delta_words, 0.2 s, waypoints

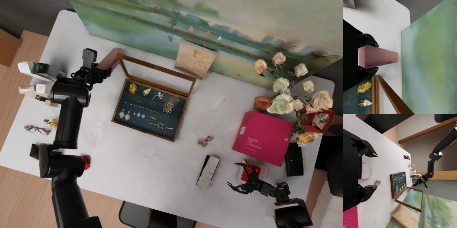R 264 991 -202, -86 39 33, 39 7 92, 85. L -335 1036 295, 19 82 54, 94 0 -33, 63. Camera 1171, 0 100 7, 100 0 0

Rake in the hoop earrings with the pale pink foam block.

R right 0 tipaway 0 open 1 L left 14 down 5 near 35 tipnear 1 close 39
